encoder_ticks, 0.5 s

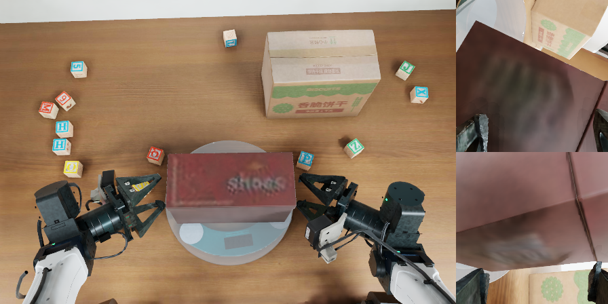R joints -5 62 7 25 -57 -93, 241 -125 120, 54 80 -27, 47 -1 88, 67. L joints 18 71 17 2 70 -62, 250 164 121, 49 -83 -27, 47 -1 88, 68. Camera 34 30 895, 36 -1 -93, -4 -100 0
1993,2754,2128,2333,1402,993,67,2251,2854,2243,2067,2842,1340,68

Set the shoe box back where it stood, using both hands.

2038,2817,2137,2409,1426,1025,68,2178,2826,2176,2225,2783,1194,68
